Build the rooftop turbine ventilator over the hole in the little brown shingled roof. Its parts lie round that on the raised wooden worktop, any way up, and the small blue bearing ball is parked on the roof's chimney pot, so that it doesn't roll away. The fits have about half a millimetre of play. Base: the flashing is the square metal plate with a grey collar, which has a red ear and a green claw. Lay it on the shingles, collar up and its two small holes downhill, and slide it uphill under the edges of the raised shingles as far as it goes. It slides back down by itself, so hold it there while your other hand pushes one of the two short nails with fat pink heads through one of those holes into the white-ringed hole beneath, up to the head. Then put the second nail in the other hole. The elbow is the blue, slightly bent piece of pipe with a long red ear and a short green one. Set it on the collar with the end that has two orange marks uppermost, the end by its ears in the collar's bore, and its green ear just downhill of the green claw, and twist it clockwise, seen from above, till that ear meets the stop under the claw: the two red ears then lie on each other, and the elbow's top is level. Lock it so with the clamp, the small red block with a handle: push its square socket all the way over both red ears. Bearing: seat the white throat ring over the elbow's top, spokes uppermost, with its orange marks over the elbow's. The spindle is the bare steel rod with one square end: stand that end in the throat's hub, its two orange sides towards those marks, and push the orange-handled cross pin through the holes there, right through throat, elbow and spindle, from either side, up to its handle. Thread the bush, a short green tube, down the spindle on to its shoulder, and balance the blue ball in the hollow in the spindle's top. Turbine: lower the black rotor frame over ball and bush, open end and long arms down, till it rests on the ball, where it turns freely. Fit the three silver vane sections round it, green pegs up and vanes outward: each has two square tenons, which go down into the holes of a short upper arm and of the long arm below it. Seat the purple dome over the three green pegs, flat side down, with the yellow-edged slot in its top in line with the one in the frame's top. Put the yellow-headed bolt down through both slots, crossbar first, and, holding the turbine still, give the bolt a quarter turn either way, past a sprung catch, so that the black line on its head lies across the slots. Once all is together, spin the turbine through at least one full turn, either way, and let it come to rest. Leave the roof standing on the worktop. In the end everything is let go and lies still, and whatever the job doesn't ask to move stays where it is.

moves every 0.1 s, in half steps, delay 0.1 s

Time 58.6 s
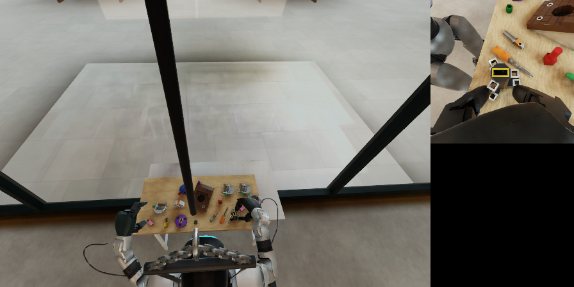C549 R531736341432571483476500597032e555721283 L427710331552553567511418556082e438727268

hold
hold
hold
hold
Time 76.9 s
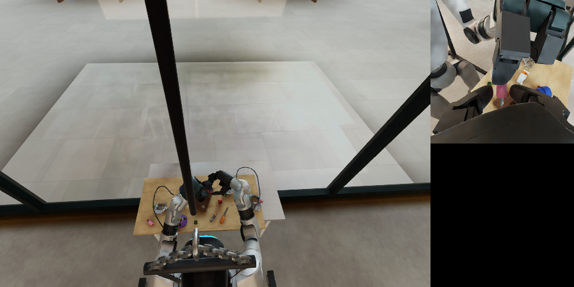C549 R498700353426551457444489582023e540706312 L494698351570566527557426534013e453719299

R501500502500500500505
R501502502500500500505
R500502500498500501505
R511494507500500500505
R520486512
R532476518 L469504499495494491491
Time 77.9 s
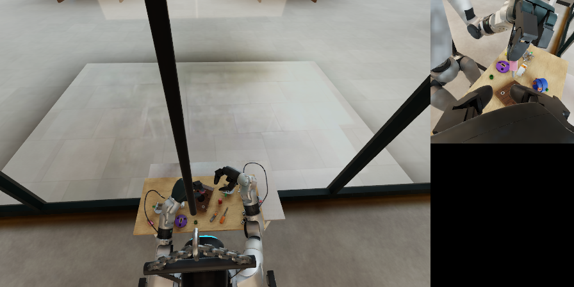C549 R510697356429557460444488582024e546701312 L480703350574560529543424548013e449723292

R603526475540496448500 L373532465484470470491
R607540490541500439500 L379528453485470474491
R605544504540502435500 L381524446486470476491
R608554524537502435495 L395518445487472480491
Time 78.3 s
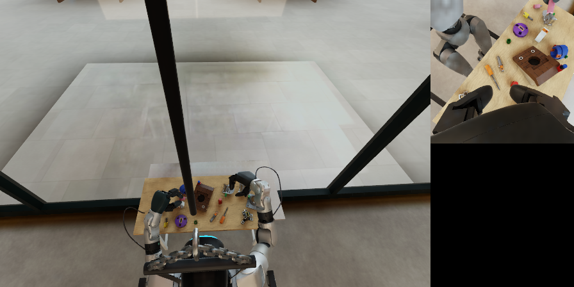C549 R526703353449582473440489580024e555702306 L461709344577553536523425562013e444727281

R614564535535502434495 L409516447488474484491
R612588539524498440493 L434516458490480490491
R610600535518494445495 L453518466491486492491
R593604518505488458500 L474512480495494497491
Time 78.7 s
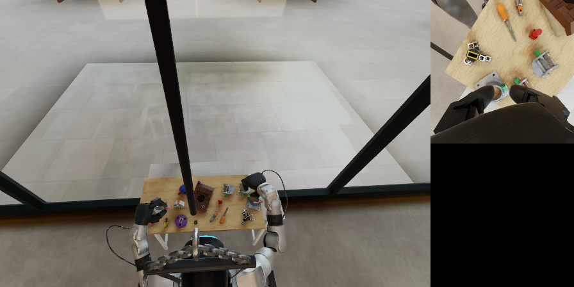C549 R547717360487599493437497578019e562701301 L445714336575549544505430571013e441728270

R580606501495486468500 L488504489
R555586489492488483500 L498502494
R540570486491492489500 L498502494
R523536490496496495500 L499502496
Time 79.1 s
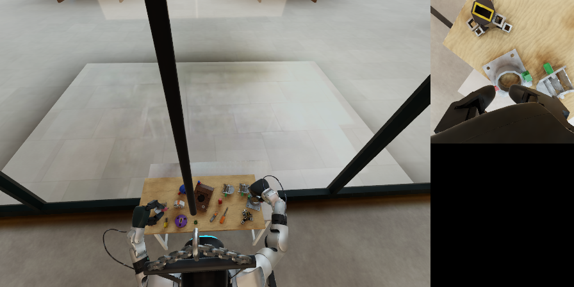C549 R558734359501599489431509572018e562700301 L444714335575549544504430572013e441728268

R515514496 L499502496
R507500499 L499502496
R507498499
R506496501
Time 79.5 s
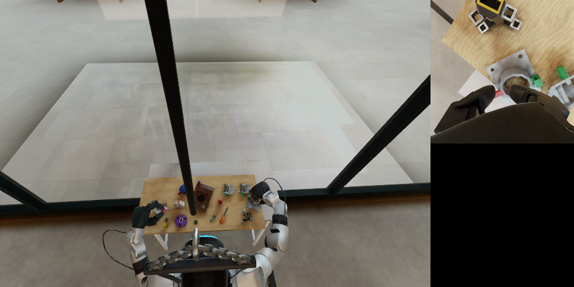C549 R559736359502599488430510571018e562700301 L444715334575550544504431572013e441728268

R506496501
R504496502
R503496500
hold
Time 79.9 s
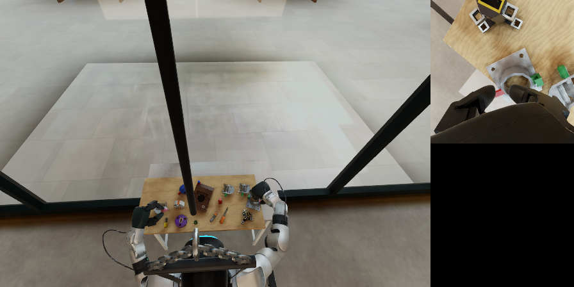C549 R559736359502599488431510571018e562700301 L444715334575550544504431572013e441728268

hold
hold
hold
hold
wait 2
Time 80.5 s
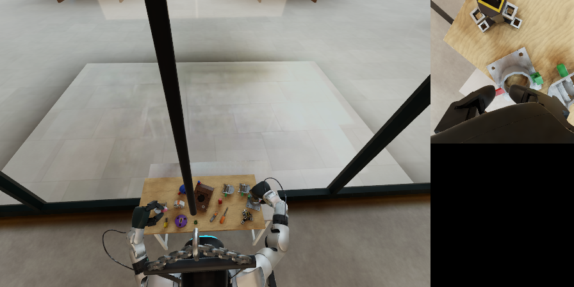C549 R559735359502599489431510572018e562700301 L444715334575550544504431572013e441728268

hold
R502512499
R502522499
R502526499
R502528496
R500526497
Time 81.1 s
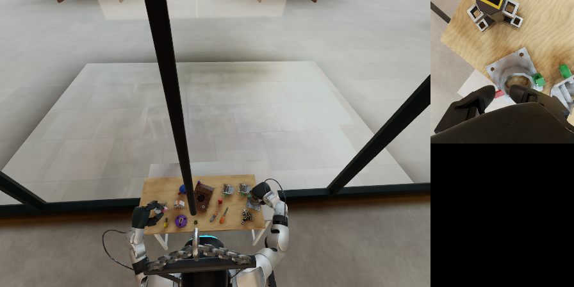C549 R560738359501599489431509572018e562701300 L444715334575550544504431572013e441728268

R500524497
R500524497
R500524497
R499520498
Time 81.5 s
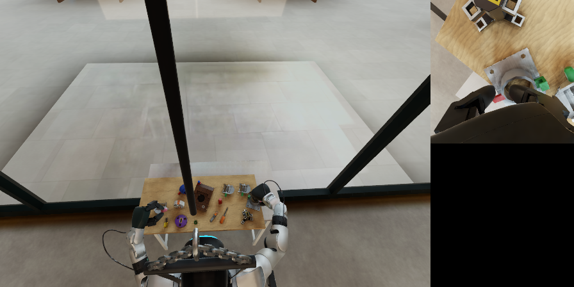C549 R560741359501599490431509572018e562701300 L444715334575550544504431572013e441728268

R499514498
R499510498
R499506498
R499506498
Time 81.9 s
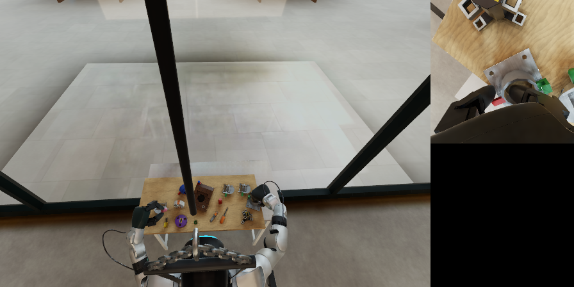C549 R560742359501599489431509572018e562702301 L444715334575550544504431572013e441728268

R497506500498500497483
R499504498499500498483
R499502498499500498490
hold
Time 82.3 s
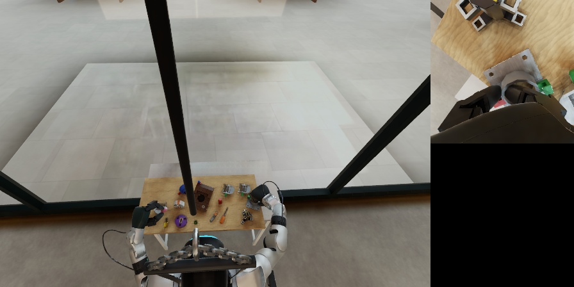C549 R560742358502599489431510572002e561702301 L444715334575550544504431572013e441728268

hold
hold
hold
hold
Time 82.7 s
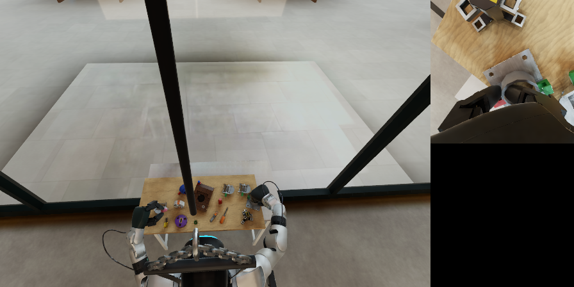C549 R559742358503599488431510572002e562703299 L444715334575550544504431572013e441728268

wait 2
R497496492500508500500
R493494485500516500500
R491492479500524500500
R489490480501526502500
R488492484502524503500
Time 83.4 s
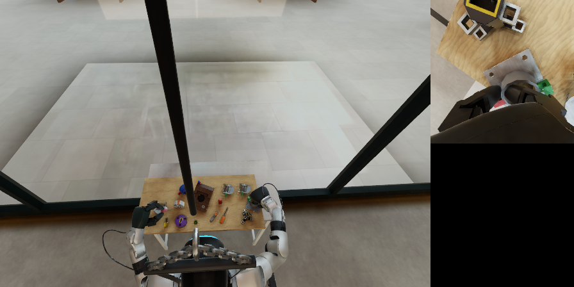C549 R559742354503599487441512579002e563706295 L444715334575550544504431572013e441728268

R487492487502522503500
R491492492504518502500
R491496492504518502500
R494498492503518500500
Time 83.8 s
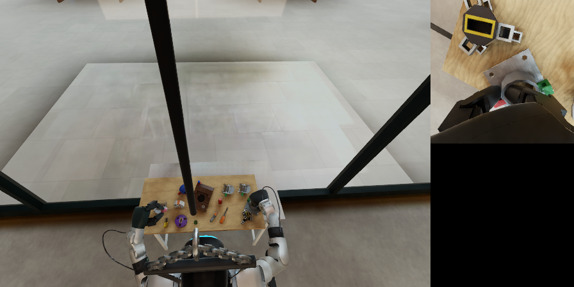C549 R557742352500599487450511586002e563710290 L444715334575550544504431572013e441728268

R497500492504518499500
R499500496503512498500
R502500499502506499500
hold
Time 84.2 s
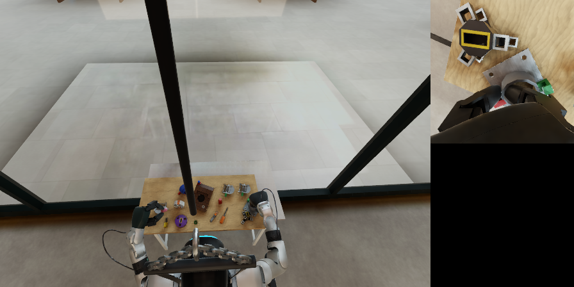C549 R556742351499599488456510589002e563712289 L444715334575550544504431572013e441728268

hold
hold
R503500500502502499519
R503500500502500499519
R503500500502500499514
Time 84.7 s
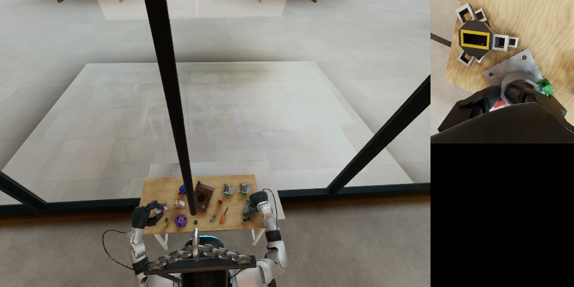C549 R556743350499599488457511590007e563712289 L444715334575550544504431572013e441728268

R498498501500500500511
R498498501500500500508
R498498501500500500507
R500498503500500500506
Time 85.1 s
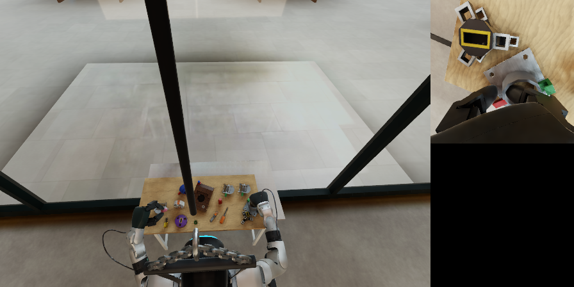C549 R556743350499599488457511590012e563712288 L444715334575550544504431572013e441728268

R500498503502500499505
R500500500500500500505
R500500500500500500505
R500500500500500500505
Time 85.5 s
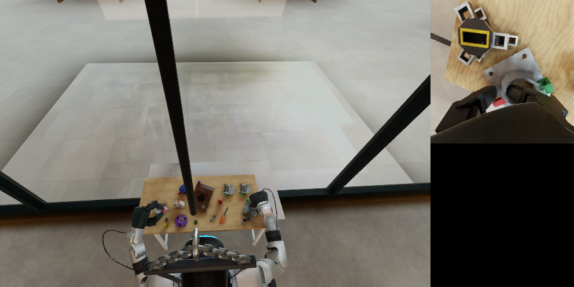C549 R556742351499599488457511590013e563712289 L444715334575550544504431572013e441728268

R499500498494500512505
R499500498489500524505
R499502498482500535505
R502500499480500536505
R502500499481500538505
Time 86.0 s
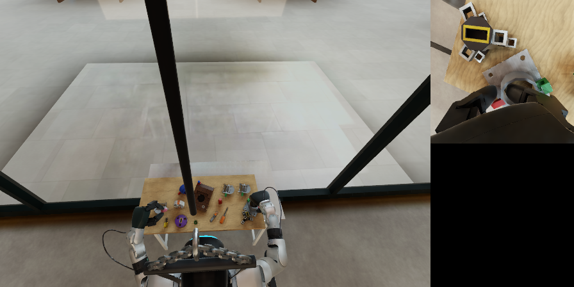C549 R556742351484597480455511589013e562710292 L444715334575550544504431572013e441728268

R502500496481500538505
R502500496481502538500
R502500496481502538500
R502500496489502524500
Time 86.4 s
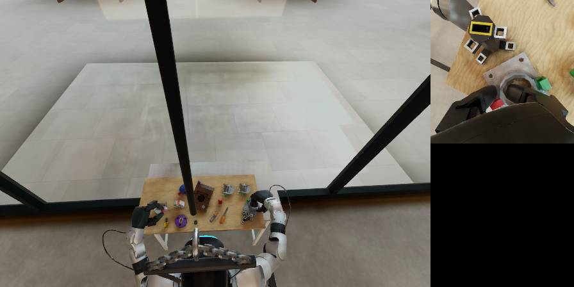C549 R556742351464589471454511588013e561707296 L444715334575550544504431572013e441728268

R502502496494500512500
hold
hold
R498496501
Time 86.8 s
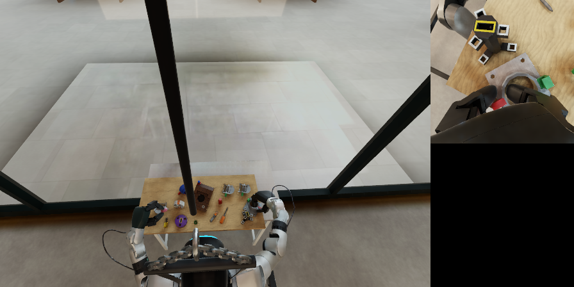C549 R556743350460586468454511588013e561706298 L444715334575550544504431572013e441728268

R498496501
R498496501
hold
hold
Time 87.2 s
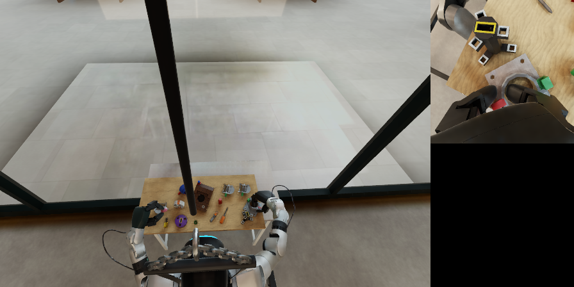C549 R556743350459586468453511588013e561706298 L444715334575550544504431572013e441728268

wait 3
R498500501500502500500
R497498500500506500500
R497500500
hold
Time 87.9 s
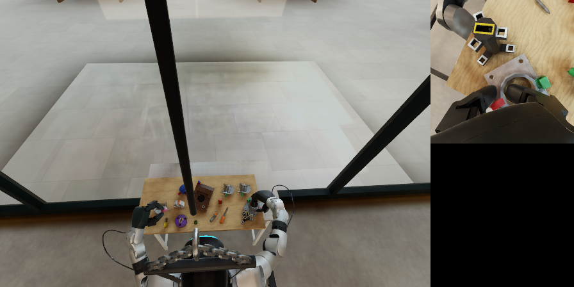C549 R556742351459586469455510589013e561706298 L444715334575550544504431572013e441728268

hold
hold
R499502498498500501485
R499502498498500501485
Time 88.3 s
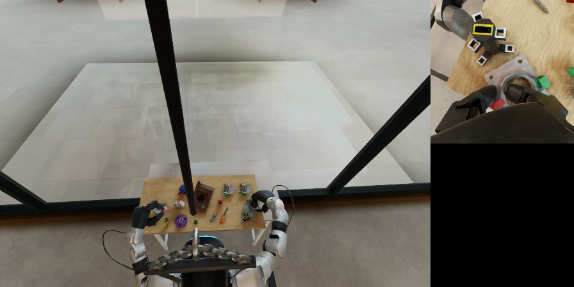C549 R555742351459586470456510589011e561707297 L444715334575550544504431572013e441728268

R499502498498500501493
hold
hold
hold
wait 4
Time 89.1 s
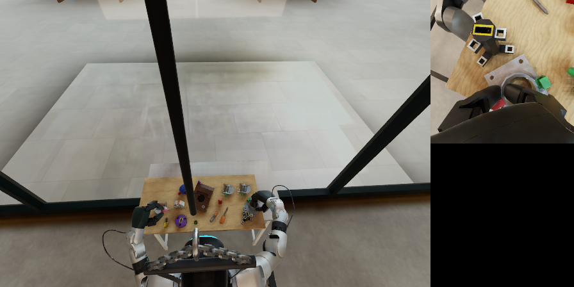C549 R555742351458586469456510589003e561707297 L444715334575550544504431572013e441728268

R500488500
R500476500
R482434496498490494500
R466396496496480488500
R433394489492472473500
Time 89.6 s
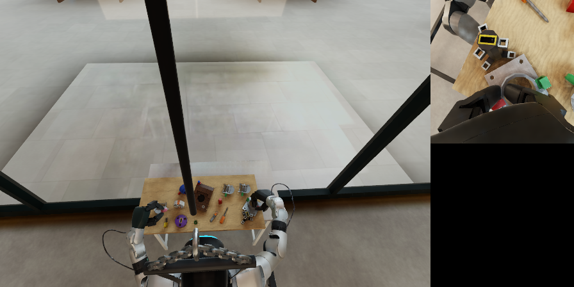C549 R553734349463585463451515586003e561706298 L444715334575550544504431572013e441728268

R404412485490470465500
R377446477496476462500
R367466478503482462500
R360484481517490476500
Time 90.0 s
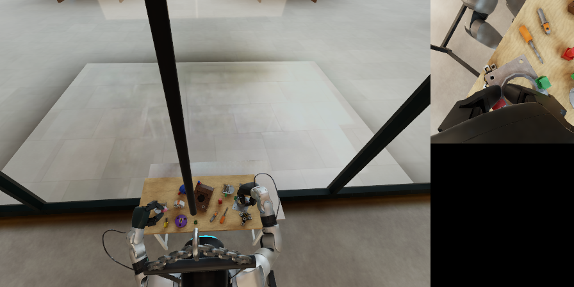C549 R533722346487588454440530574003e556706303 L444715334575550544504431572013e441728268

R360490488527496486500
R361500495534500501500
R359500502543500509500
R362510510549502517500
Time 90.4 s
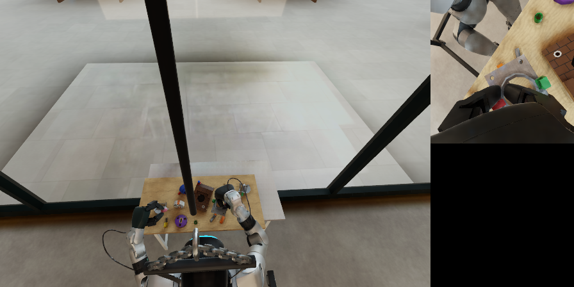C549 R510723344491593465438523575003e545710306 L444715334575550544504431572013e441728268

R360516514553502519500
R399534521544504514500
R436550525535506505500
R475544523523508500500
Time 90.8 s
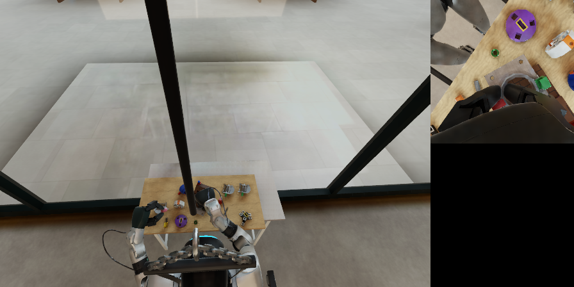C549 R487729346480597489437496578003e532717305 L444715334575550544504431572013e441728268

R487528516514504499500
R496508511510502500500
R497500505507500499500
R496496501
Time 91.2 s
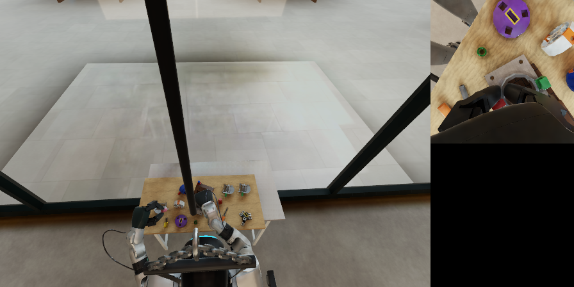C549 R486733348480598494439493579003e530718303 L444715334575550544504431572013e441728268

R496496501
R496496501
R496494501
R497494502
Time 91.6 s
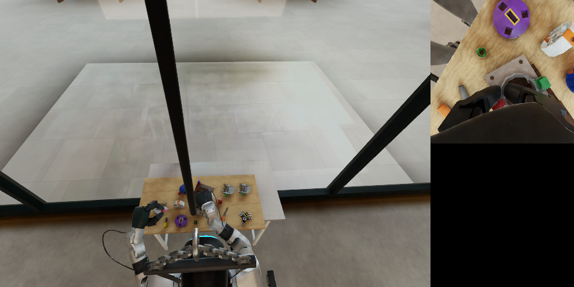C549 R485733348481598495439492579003e530718303 L444715334575550544504431572013e441728268

R498496501
hold
hold
hold
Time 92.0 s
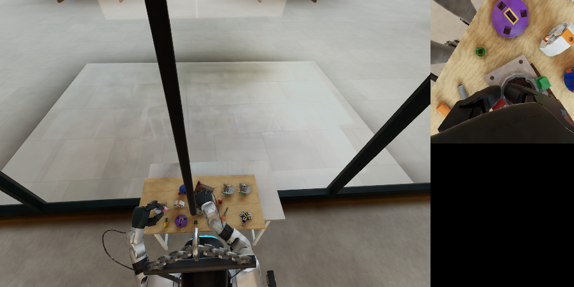C549 R485733348481598496438491578003e530718303 L444715334575550544504431572013e441728268

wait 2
R502504503498498501500
R502510506
R504512505496498501500
R508516507492498499500
R508516507492496499500
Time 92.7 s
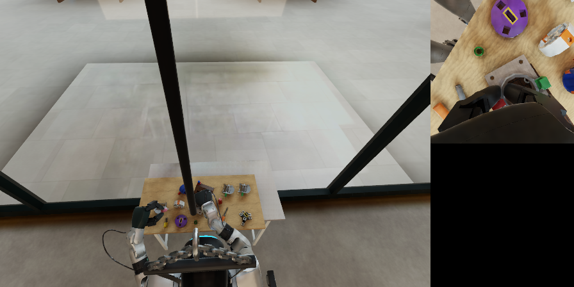C549 R485734348480598496437491577003e530719303 L444715334575550544504431572013e441728268

R506514508494498499500
R503508508
R505506506
R503502508
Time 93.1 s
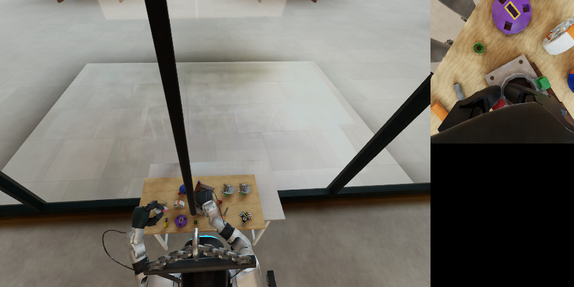C549 R486736349481598494436493577003e531718303 L444715334575550544504431572013e441728268

R506498511
R507498512
R506498511
R506498511
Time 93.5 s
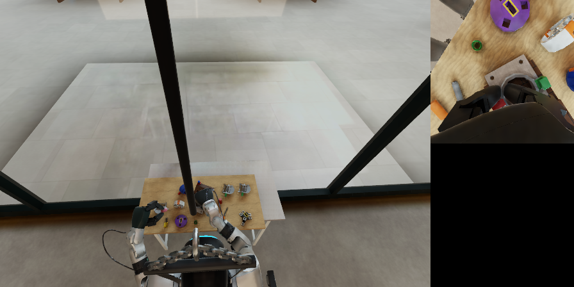C549 R486736350481598494436492577003e531718303 L444715334575550544504431572012e441728268

R507496509
R507496509
R506496508
R505496509
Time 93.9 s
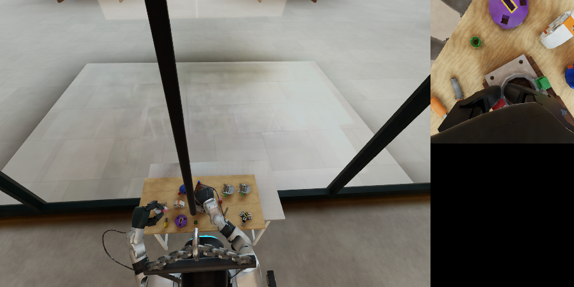C549 R487735352481598494436493577003e531717304 L444715334575550544504431572012e441728268

R506496511
R506496511
R507496512
R509496511
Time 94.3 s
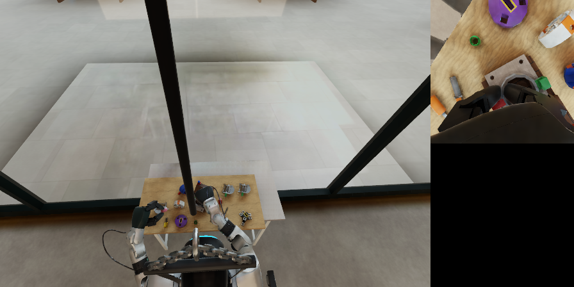C549 R487735352481598493436493576003e531717305 L444715334575550544504431572012e441728268

R510496513
R507496509
R507496512
R506496511
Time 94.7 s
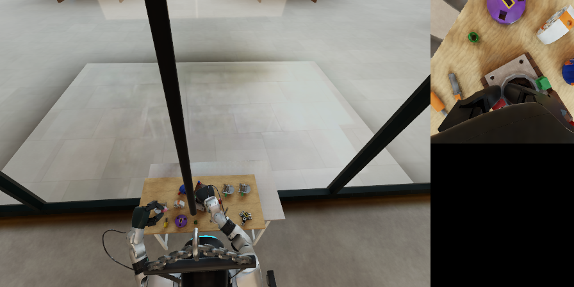C549 R488734354481598493436493576003e531716305 L444715334575550544504431572012e441728268

R507496512
R500500500500500500500
hold
hold
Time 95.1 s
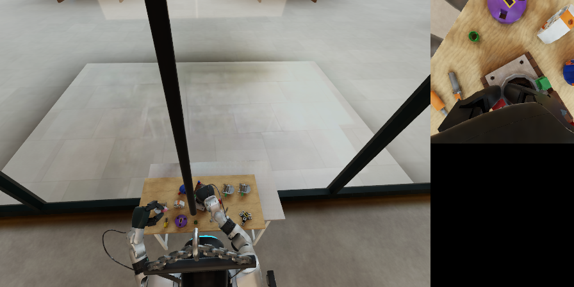C549 R488735354481598492435494576003e531716306 L444715334575550544504431572012e441728268

hold
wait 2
R499500498
R498502497499500498500
R498500497
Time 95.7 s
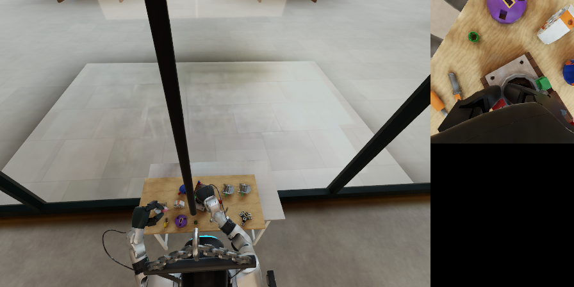C549 R488735353481598492435494576003e531716305 L444715334575550544504431572012e441728268

R496500498
R498498501
R501498504
R501498507
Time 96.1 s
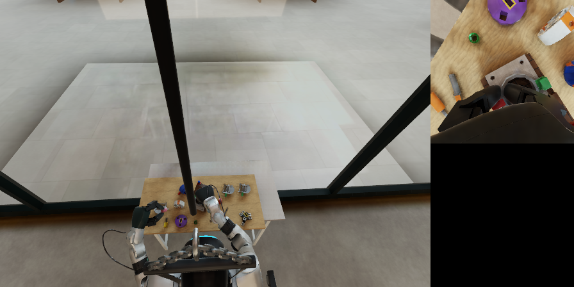C549 R487735353482598492435494576003e531716305 L444715334575550544504431572012e441728268

R502496509
R502496509
R500500500
R500500500500500500500
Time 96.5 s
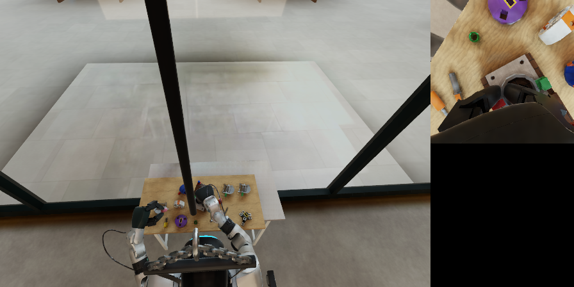C549 R487735353483598491435495576003e531716306 L444715334575550544504431572012e441728268

hold
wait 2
R499500498
R495500494500502500500
R499500493
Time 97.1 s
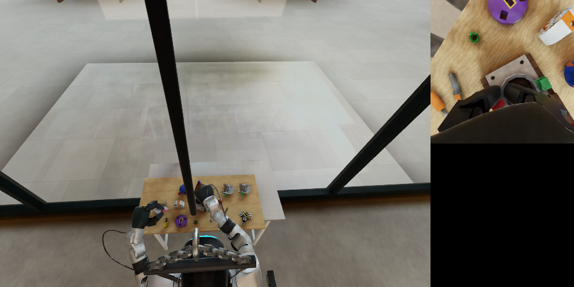C549 R487735353483598492435495576003e531716306 L444715334575550544504431572012e441728268

R505500493
R506498498
R505498503
R504498505
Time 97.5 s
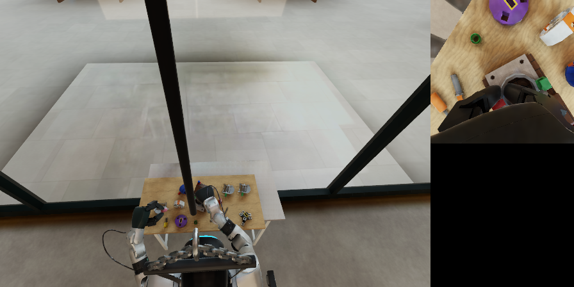C549 R488735353482598492436495576003e531716305 L444715334575550544504431572012e441728268

R503496508
R505496509
R505496509
R506498508
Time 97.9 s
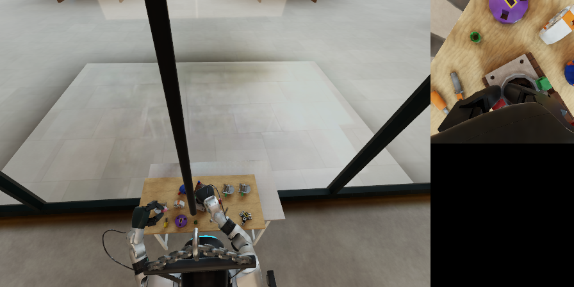C549 R488734353483598492435495576003e531716306 L444715334575550544504431572012e441728268

R507496509
R509496511
R507496512500504500500
R508496514
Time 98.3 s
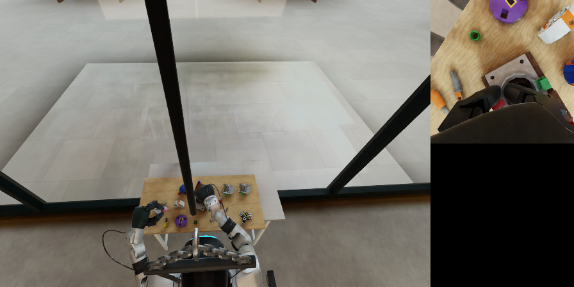C549 R488734354483598492435495575003e531715306 L444715334575550544504431572012e441728268

R509498511
R500500500500500500500
hold
hold
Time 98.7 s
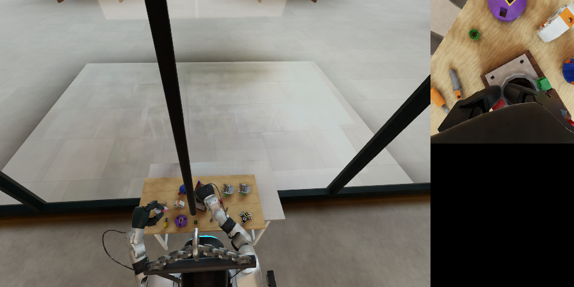C549 R488734354483598491435495575003e531715306 L444715334575550544504431572012e441728268

hold
R499500498
R496502495500502497500
R498502494
R499502496
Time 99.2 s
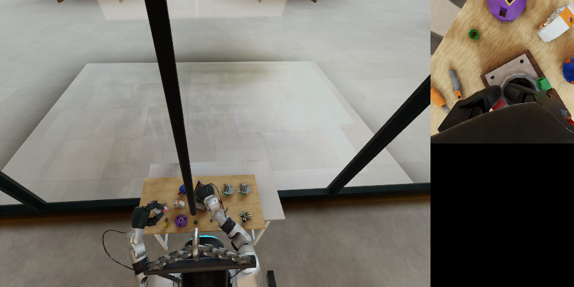C549 R488734354484598493435495576003e531715306 L444715334575550544504431572012e441728268

R499500498
R500500500
R501498502
R502498503
R502498506
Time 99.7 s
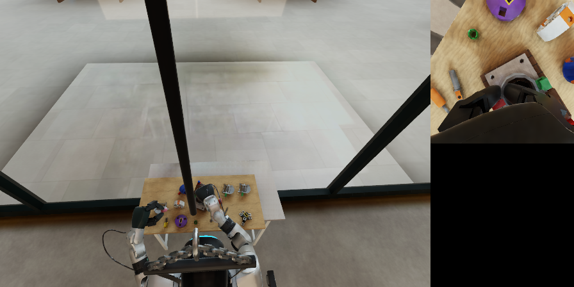C549 R488734354484599493435495576003e531715306 L444715334575550544504431572012e441728268

R503496508500500500500
R505496509
R500500500
R500500500500500500500
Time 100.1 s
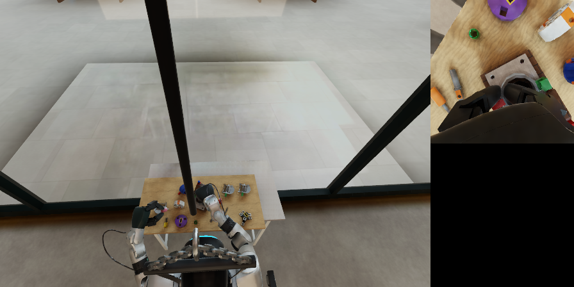C549 R488734354485599492434496575003e531715307 L444715334575550544504431572012e441728268

hold
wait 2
R499500498
R496502495500500497500
R501502494
